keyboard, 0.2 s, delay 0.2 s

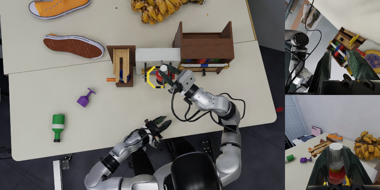R 69 794 249, -76 4 65, 65 2 76, 22. L 101 992 99, 81 23 54, -55 60 58, 31. Camera 1106, 0 98 20, 100 0 0

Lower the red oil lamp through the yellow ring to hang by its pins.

R> a4 f3 w2 i1 e1 x18
